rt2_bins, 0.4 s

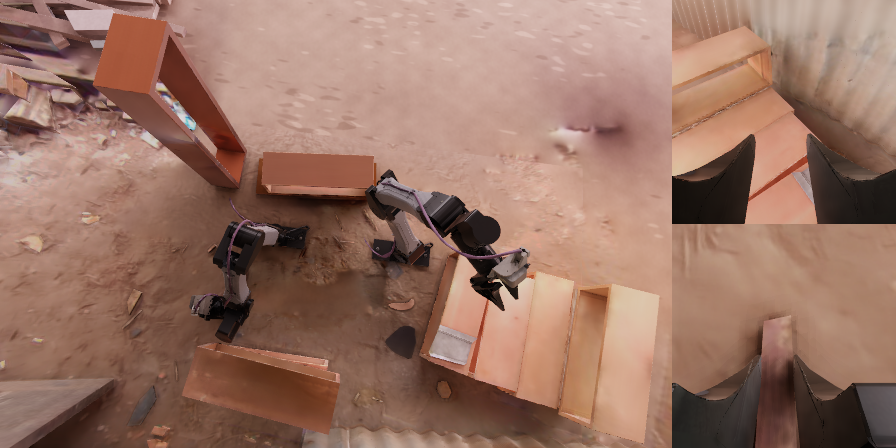R 284 -433 19, 1 -92 -40, -100 -1 2, 23. L 164 405 495, 72 70 -6, 70 -72 1, 39. Camera 244 23 1340, -23 -3 -97, -14 99 0

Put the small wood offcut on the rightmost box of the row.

0 126 128 151 129 130 128 255 128 128 128 128 128 128 143
